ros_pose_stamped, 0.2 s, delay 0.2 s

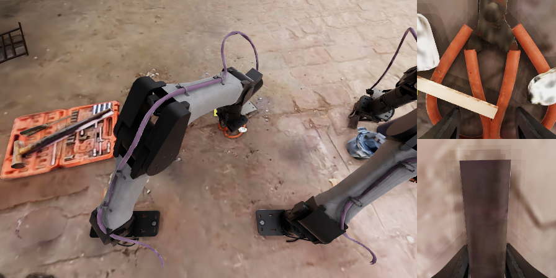R 373 -606 14, 13 -11 -99, -49 -87 3, 28. L 340 -90 17, 6 -7 -100, -84 -55 -1, 44. Camera 60 -1 554, 38 0 -92, -1 -100 0
right_pose: {position: {x: 0.3728, y: -0.6059, z: 0.0142}, orientation: {x: 0.963, y: -0.254, z: 0.078, w: 0.034}}
right_gripper: {position: 0.0276}
left_pose: {position: {x: 0.3401, y: -0.0899, z: 0.0171}, orientation: {x: 0.878, y: -0.477, z: 0.043, w: 0.018}}
left_gripper: {position: 0.0445}

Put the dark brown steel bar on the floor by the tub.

right_pose: {position: {x: 0.3728, y: -0.6048, z: 0.0122}, orientation: {x: 0.964, y: -0.254, z: 0.077, w: 0.032}}
right_gripper: {position: 0.0000}
left_pose: {position: {x: 0.3330, y: -0.0880, z: 0.0077}, orientation: {x: 0.877, y: -0.478, z: 0.036, w: 0.021}}
left_gripper: {position: 0.0449}
